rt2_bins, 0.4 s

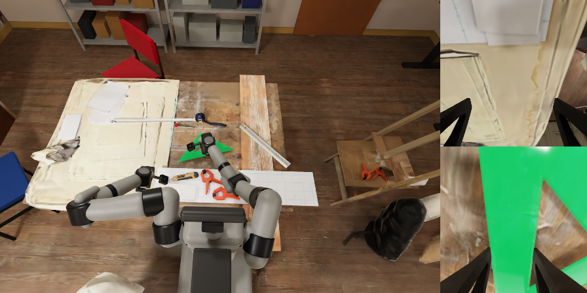R 542 74 29, -1 1 -100, 96 29 0, 43. L 290 372 118, 0 26 -96, -100 2 0, 90. Camera -192 -17 1304, 52 1 -86, 3 -100 1

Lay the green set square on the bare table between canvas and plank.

0 128 128 127 128 128 128 255 128 128 128 128 128 128 0
